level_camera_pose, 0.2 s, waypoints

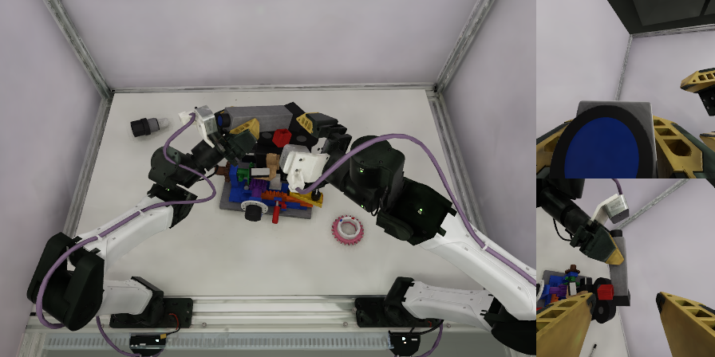R 42 553 397, -65 19 74, 28 -84 47, 73. L -51 586 477, 76 -35 55, 50 -22 -84, 42. Camera 966, -2 87 49, 100 2 0
R511638349435519574528416547073 L487647369576465555550478416042

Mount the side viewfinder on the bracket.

R504640355437509577532412536074 L487647369576465555550478416000
